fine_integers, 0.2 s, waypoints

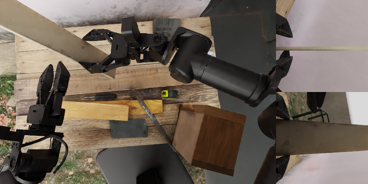R 548 -132 209, 52 84 -18, 82 -55 -18, 78. L 516 -67 273, 81 -55 -18, -37 -73 57, 44. Camera 305 -210 758, 7 -4 -100, -50 -87 0
54761,-13217,20897,-18114,-7965,-13569,7777,51553,-6713,27268,19765,143,13548,4422

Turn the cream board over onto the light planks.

54778,-13222,20870,-18116,-7969,-13565,3699,52682,-7756,27335,19694,161,13529,4468
